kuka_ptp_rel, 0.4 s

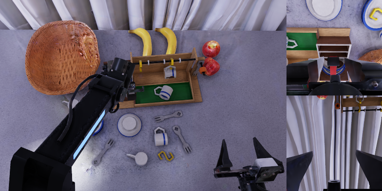R joints -3 0 1 -4 -1 0, 243 -261 233, 100 -2 -6, 2 100 3, 84. L joints -25 124 96 -40 -10 -24, 468 70 127, 41 1 -91, -2 100 0, 48. Camera 156 18 804, 40 -5 -92, -9 -100 1

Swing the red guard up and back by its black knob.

L: PTP_REL {A1 0.10, A2 -0.32, A3 -1.17, A4 1.49, A5 0.13, A6 0.02}
L: GRIP(2.7)
